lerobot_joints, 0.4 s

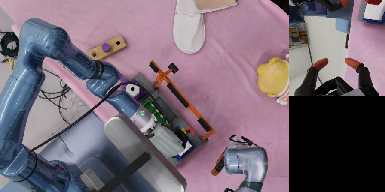R joints 75 -72 54 -72 86 83 -138, 353 -169 208, -76 -20 -62, 63 5 -78, 39, tips 28 100 120, 23 131 140, 4 69 73, -14 77 68, -33 79 67. L joints -76 -74 -4 -98 107 31 37, 328 -19 164, 49 -3 -87, -25 -96 -11, 28, tips -18 95 116, -3 121 149, 7 71 81, 25 77 72, 45 80 77. Camera 223 -9 1374, 10 11 -99, 74 -67 0
{"right_j1.pos": 75.1, "right_j2.pos": -72.0, "right_j3.pos": 53.6, "right_j4.pos": -72.2, "right_j5.pos": 85.9, "right_j6.pos": 83.4, "right_j7.pos": -137.7, "right_grip.pos": 37, "right_thumb_x.pos": 28.2, "right_thumb_y.pos": 99.5, "right_thumb_z.pos": 119.7, "right_index_x.pos": 22.6, "right_index_y.pos": 130.8, "right_index_z.pos": 139.7, "right_middle_x.pos": 3.6, "right_middle_y.pos": 69.1, "right_middle_z.pos": 73.4, "right_ring_x.pos": -13.6, "right_ring_y.pos": 77.3, "right_ring_z.pos": 67.6, "right_little_x.pos": -32.5, "right_little_y.pos": 79.4, "right_little_z.pos": 67.3, "left_j1.pos": -76.0, "left_j2.pos": -74.1, "left_j3.pos": -3.9, "left_j4.pos": -97.5, "left_j5.pos": 106.8, "left_j6.pos": 30.8, "left_j7.pos": 36.6, "left_grip.pos": 28, "left_thumb_x.pos": -17.7, "left_thumb_y.pos": 95.0, "left_thumb_z.pos": 115.8, "left_index_x.pos": -2.5, "left_index_y.pos": 120.9, "left_index_z.pos": 149.1, "left_middle_x.pos": 7.0, "left_middle_y.pos": 71.3, "left_middle_z.pos": 80.7, "left_ring_x.pos": 24.7, "left_ring_y.pos": 76.8, "left_ring_z.pos": 71.6, "left_little_x.pos": 45.0, "left_little_y.pos": 79.6, "left_little_z.pos": 77.0}

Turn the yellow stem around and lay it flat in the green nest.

{"right_j1.pos": 75.1, "right_j2.pos": -72.0, "right_j3.pos": 53.6, "right_j4.pos": -72.1, "right_j5.pos": 85.9, "right_j6.pos": 83.4, "right_j7.pos": -137.7, "right_grip.pos": 44, "right_thumb_x.pos": 28.2, "right_thumb_y.pos": 100.2, "right_thumb_z.pos": 118.9, "right_index_x.pos": 22.6, "right_index_y.pos": 130.1, "right_index_z.pos": 139.6, "right_middle_x.pos": 3.6, "right_middle_y.pos": 69.1, "right_middle_z.pos": 73.4, "right_ring_x.pos": -13.6, "right_ring_y.pos": 77.3, "right_ring_z.pos": 67.5, "right_little_x.pos": -32.5, "right_little_y.pos": 79.4, "right_little_z.pos": 67.3, "left_j1.pos": -65.0, "left_j2.pos": -77.2, "left_j3.pos": -10.7, "left_j4.pos": -101.3, "left_j5.pos": 90.7, "left_j6.pos": 28.0, "left_j7.pos": 47.1, "left_grip.pos": 0, "left_thumb_x.pos": -17.6, "left_thumb_y.pos": 94.8, "left_thumb_z.pos": 116.3, "left_index_x.pos": -2.5, "left_index_y.pos": 120.9, "left_index_z.pos": 149.0, "left_middle_x.pos": 7.0, "left_middle_y.pos": 71.3, "left_middle_z.pos": 80.6, "left_ring_x.pos": 24.7, "left_ring_y.pos": 76.8, "left_ring_z.pos": 71.6, "left_little_x.pos": 45.1, "left_little_y.pos": 79.6, "left_little_z.pos": 77.2}
